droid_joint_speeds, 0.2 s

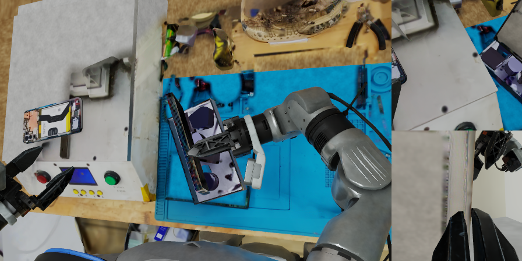R joints -56 -23 61 34 -81 -62 -68, 188 70 143, -37 89 28, 8 -28 96, 3. L joints 49 64 104 -34 -71 78 -55, 159 280 240, 73 -33 -59, -37 -93 6, 82. Camera 156 -196 708, 11 42 -90, 6 -91 -42

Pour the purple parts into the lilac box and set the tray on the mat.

[0.01, -0.01, 0.00, -0.02, 0.02, 0.01, 0.02, 1.00, 0.00, 0.00, 0.00, 0.00, 0.00, 0.00, 0.00, 0.00]
